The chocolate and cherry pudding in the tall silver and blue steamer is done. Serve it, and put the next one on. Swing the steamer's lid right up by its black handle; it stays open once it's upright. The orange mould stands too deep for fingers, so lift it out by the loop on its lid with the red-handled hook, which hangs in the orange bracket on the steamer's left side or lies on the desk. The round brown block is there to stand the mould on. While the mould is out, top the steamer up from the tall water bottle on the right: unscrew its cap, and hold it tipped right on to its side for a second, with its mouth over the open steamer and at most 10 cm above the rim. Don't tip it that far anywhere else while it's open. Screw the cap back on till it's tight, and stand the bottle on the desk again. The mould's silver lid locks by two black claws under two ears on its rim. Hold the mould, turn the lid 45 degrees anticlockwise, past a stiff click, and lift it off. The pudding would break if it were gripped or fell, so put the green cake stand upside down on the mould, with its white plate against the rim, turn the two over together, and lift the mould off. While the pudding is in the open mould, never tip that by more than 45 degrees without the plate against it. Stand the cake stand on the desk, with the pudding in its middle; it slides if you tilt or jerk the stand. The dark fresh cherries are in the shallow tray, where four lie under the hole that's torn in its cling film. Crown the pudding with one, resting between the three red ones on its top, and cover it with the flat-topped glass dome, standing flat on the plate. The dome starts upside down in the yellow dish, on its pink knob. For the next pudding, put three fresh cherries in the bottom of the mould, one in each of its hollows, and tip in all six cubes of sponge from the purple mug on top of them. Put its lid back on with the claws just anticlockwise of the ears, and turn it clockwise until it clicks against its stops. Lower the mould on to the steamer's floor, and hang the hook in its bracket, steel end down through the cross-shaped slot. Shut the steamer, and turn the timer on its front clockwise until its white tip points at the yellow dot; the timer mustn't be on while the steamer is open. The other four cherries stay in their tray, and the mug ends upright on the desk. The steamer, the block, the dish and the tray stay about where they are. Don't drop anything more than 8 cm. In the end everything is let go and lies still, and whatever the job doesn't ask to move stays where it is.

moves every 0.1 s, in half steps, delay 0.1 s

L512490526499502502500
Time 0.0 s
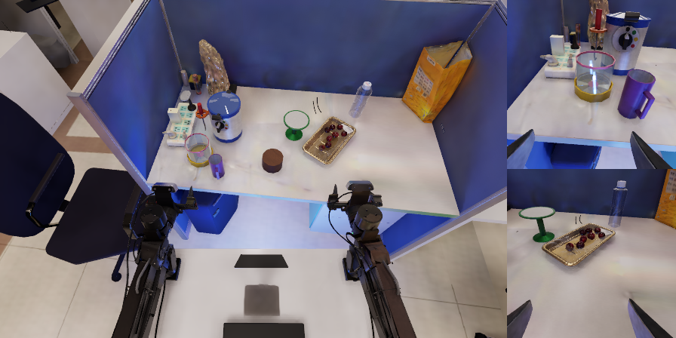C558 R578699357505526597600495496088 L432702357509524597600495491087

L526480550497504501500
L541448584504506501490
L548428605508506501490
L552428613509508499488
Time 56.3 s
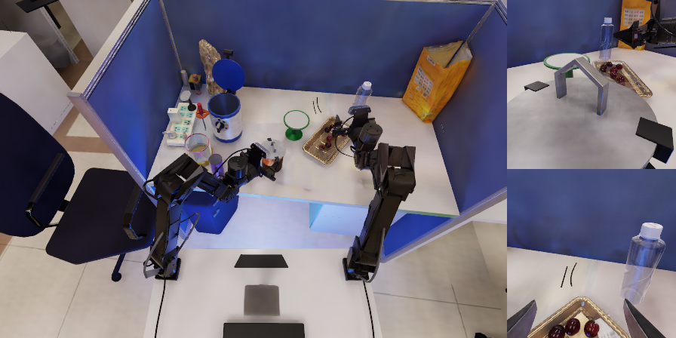C558 R587694431486515598599497515079 L515706393573515567568498426067

R392466413486454491500 L515398482519556477490
R394470412485454490494 L515400482521556478490
R395470410484454492495 L516404480523556479490
R396472408484454492494 L512414479523556479490
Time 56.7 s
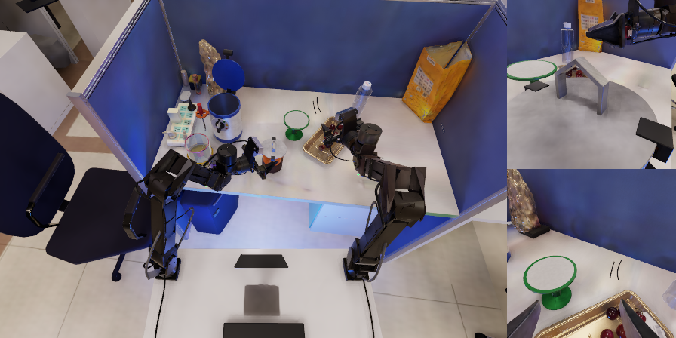C558 R566685415459523588590494543072 L516701390592512538539492408067

R394474407484454492500 L510428478520556482490
R394476405482454491494 L509438482519546484490
R396474406482454491495 L507442486521534484490
R398470407484454492494 L508444490522520487490
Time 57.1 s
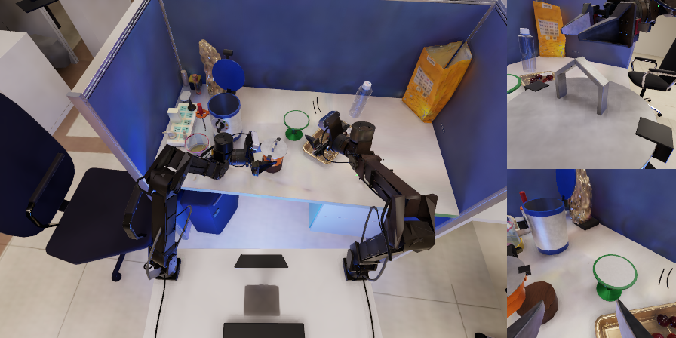C558 R546679398437533570573496568065 L517698387599507509509489401067

R399470405484454492500 L508444496522510487490
R422476424488464493500 L507444503522504487490
R445484441489474496500 L507444503522502487490
R473496469493486497500 L507444503522502487490
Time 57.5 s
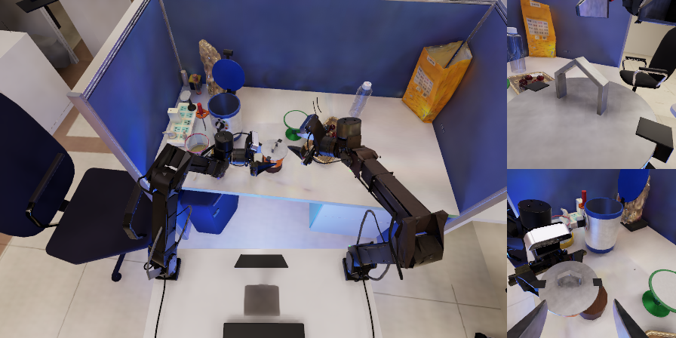C558 R528672383423541549553499585060 L517698385600506503504488401067

R490498486498494499500 L507442503522502487490
R498498495 L506450502519502490490
R500498496 L502462501514502492490
L500480500508500495490
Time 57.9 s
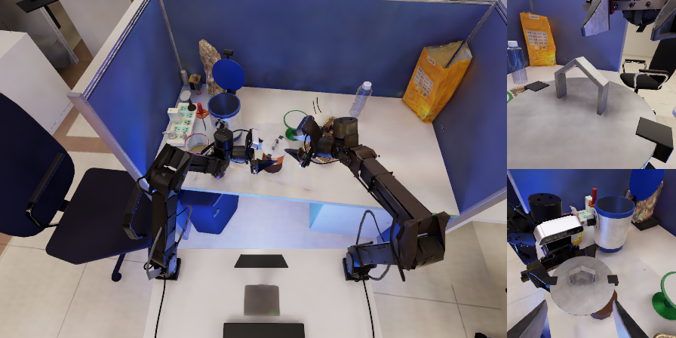C558 R526672381422543545550500586060 L518693386600502503503495400067

L500490500
L500496500
hold
hold
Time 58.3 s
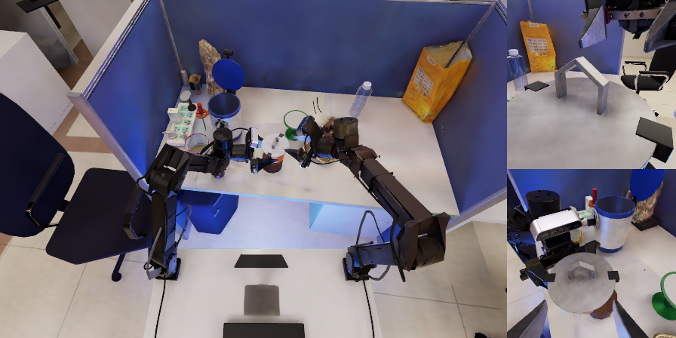C558 R526672380422542545550500587060 L518691386600500502502498400067

hold
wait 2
R477510511500496500500
R454522521
R444528530500496500500
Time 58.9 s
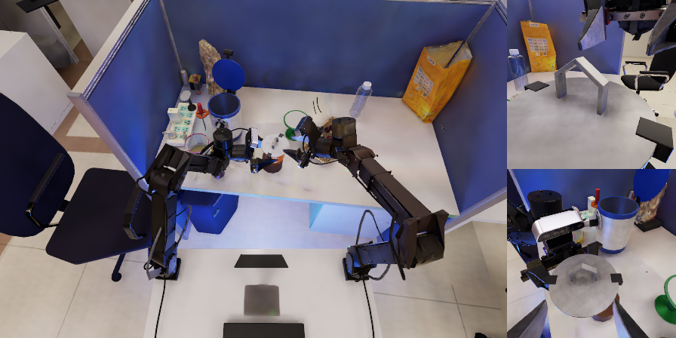C558 R523674381420543543548500588060 L518691386600500503503498400067

R446524537
R460516532
R475510523
R490500515502504501463
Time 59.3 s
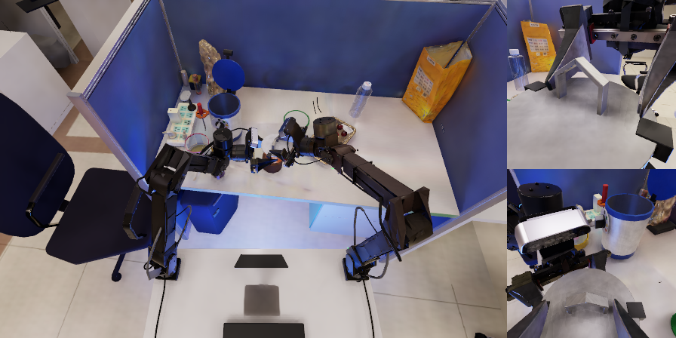C558 R514679385419543541545500589060 L518691386600500503503498400067

R498498512500504500463
R501496509500504500477
R497498503500500500488
R497498501500500500488
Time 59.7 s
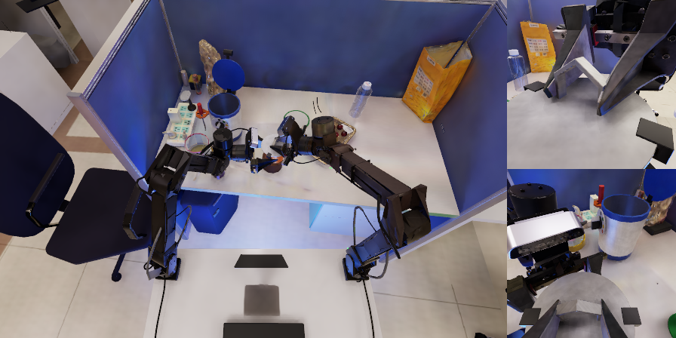C558 R513679387420543543547499588036 L518691386600500502502498400067

R497498501500500500488
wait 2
R498498499500490500490 L500500500500504500490
R498498499500480500490 L500500500500508500490
R498500495500466500490 L501502496500512500490
R499504491500458500490 L502506494499516502490
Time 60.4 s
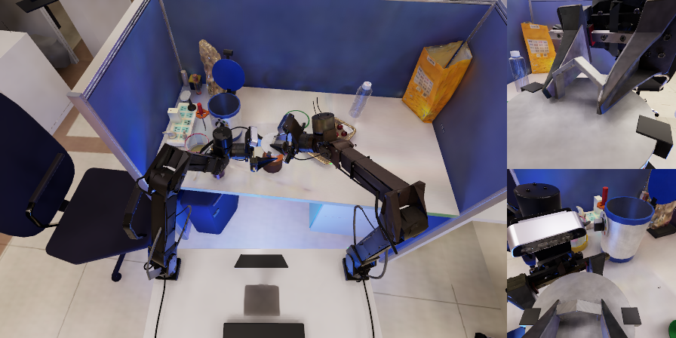C558 R513678388418543537541500591036 L518690387600500502502498400067

R499506485500450500490 L502506488499522502490
R497504484500446500490 L500506487500524500490
R499506485500448500490 L501506485500524500490
R501506481500452500490 L503506486497524501490
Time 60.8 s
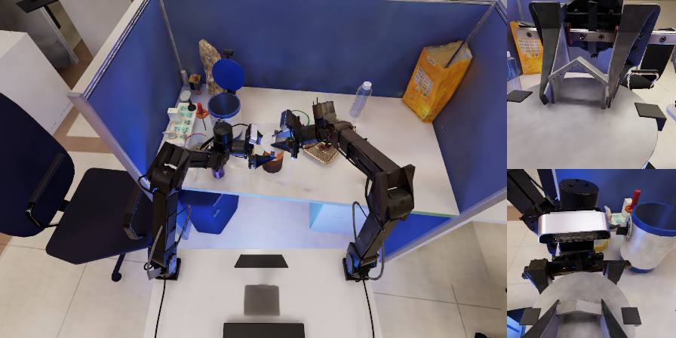C558 R513678388411543511512500599036 L517690388600500494494498400067

R501504481500460500490 L504506484497520501490
R501504481500466500490 L502506484497518501490
R502498484499478502490 L503504486500514500490
R501490485499488502490 L503504486500510500490
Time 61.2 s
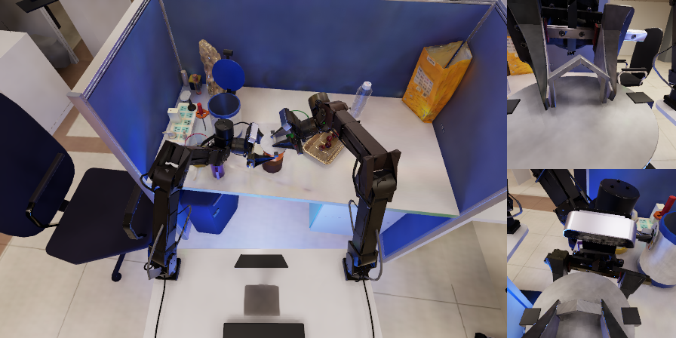C558 R513678387411544489488500599036 L518691387599500485485498401067

R502468490 L503504491498506499490
R501448492 L503506493
R502462494 L500506494
R503488493495500502490 L500506496
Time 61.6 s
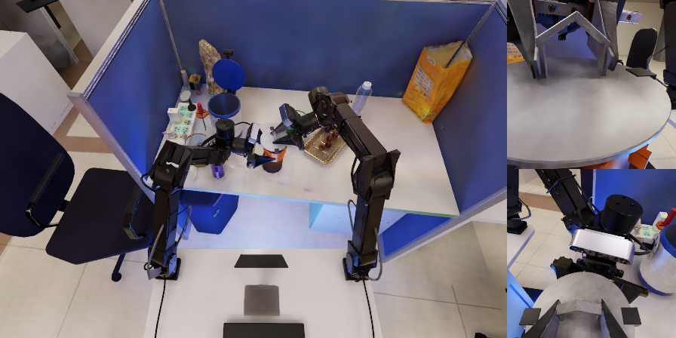C558 R512672386411544488486498599036 L518690386598500483483498402067

R503500493493500502490 L500504500
R502500494
R502498494
R502498494
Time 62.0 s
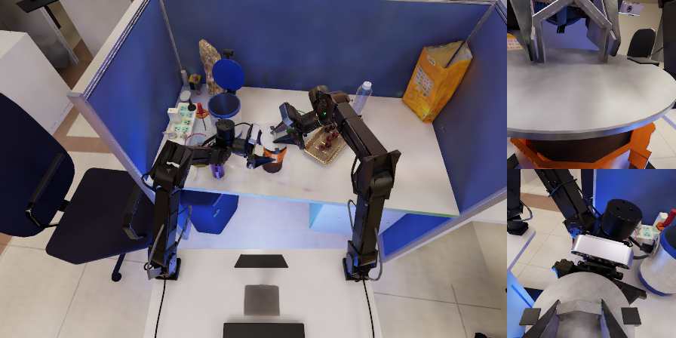C558 R512672386411544488486499599036 L518691386598500482482498402067

R501498496
R500498496
hold
hold
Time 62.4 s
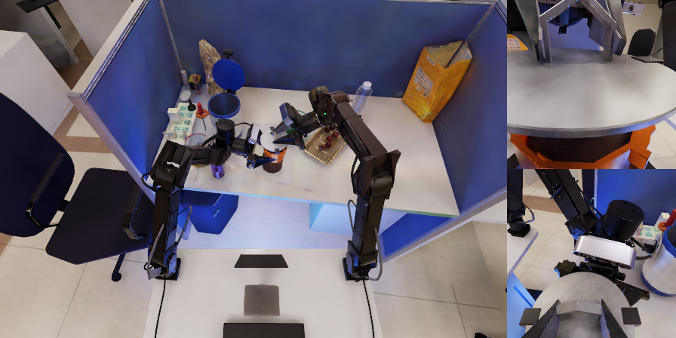C558 R512672385411543487486500599036 L518691386598500482482497402067

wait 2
R546498498500512500490
R591496497502524501490
R615490500504532500490
R611490499506530500490
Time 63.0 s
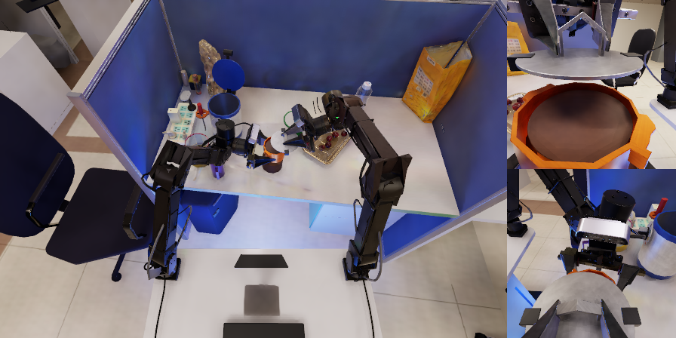C558 R524672385410543496497502600036 L518691386598500482482497402067

R568500500504532501490
R530510500502534501490
R512514509504546500490
R519522518503560497490
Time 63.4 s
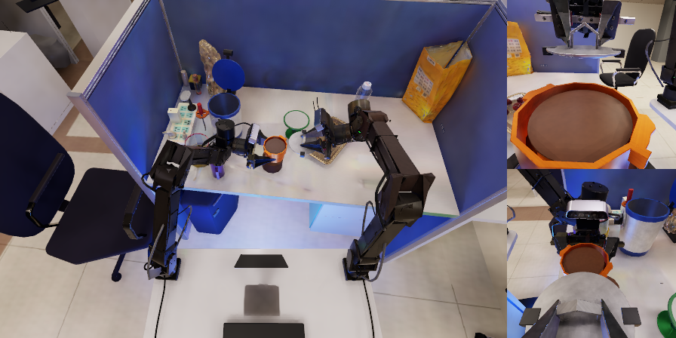C558 R536673383411542516518501598036 L518691386598500482482497402067

R523534524505568498490
R524542526504572500490
R528552528504574501490
R532554529506574500490
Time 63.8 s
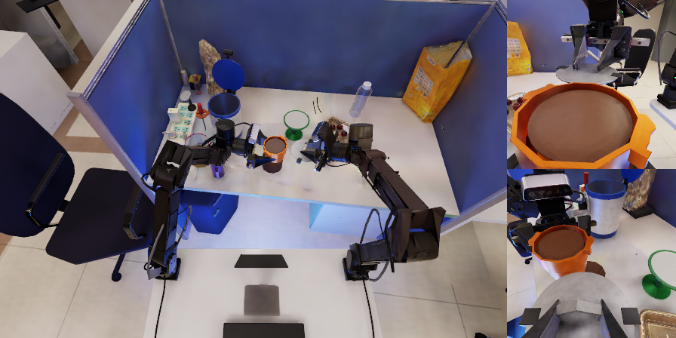C558 R539682382424543549555501584036 L518691386598500482482497402067

R534562530506574500490
R534564528508576501490
R535578526510572502490
R535588526512568502490
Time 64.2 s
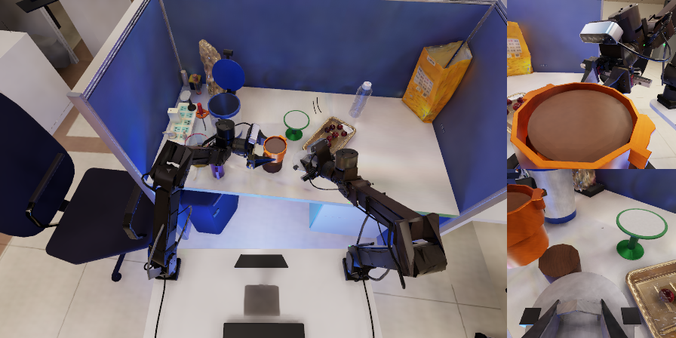C558 R543699383451546575584501554036 L518691386598500482482497402067

R528586523512544502490
R519574522514524503490
R511550521516512504490
R508534518515510501490
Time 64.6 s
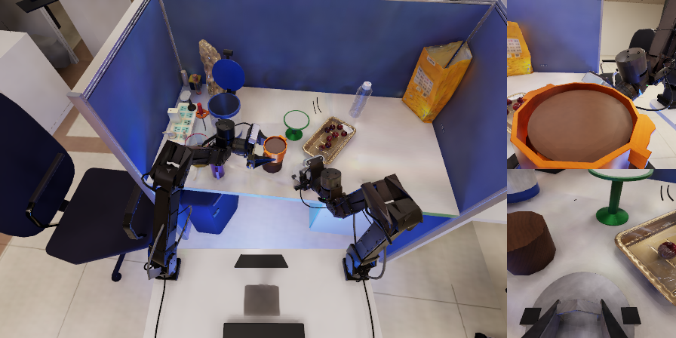C558 R546721384468547582593501536036 L518691386598500482482497402067

R508510518515508501490
R510498514511508500490
R508492512509508499521
R509492510506508500521
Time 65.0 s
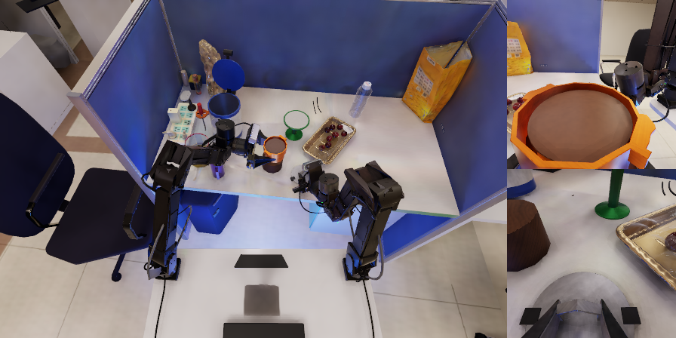C558 R545725385468543584593501536041 L518691386598500482482497402067

R512492509504508500514
R510494508505508498500
R511494506505508498500
R511494506505508498500
